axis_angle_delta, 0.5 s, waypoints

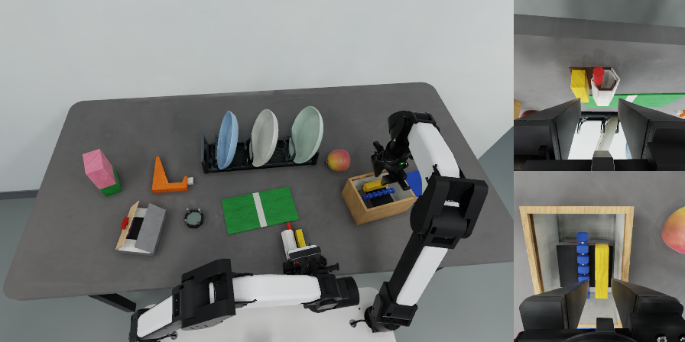R 367 -372 112, -1 0 -100, 98 21 -1, 28. L 160 -101 56, 71 8 -70, -11 99 1, 39. Camera -85 25 878, 55 -3 -83, -6 -100 -1

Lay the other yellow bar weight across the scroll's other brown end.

right position: 0.2 -0.1 -3.0; rotation: -0.12 -0.75 0.65 0.6; gripper: 2.8
left position: -0.1 -0.1 -3.3; rotation: -0.74 0.68 0.00 0.7; gripper: 3.2
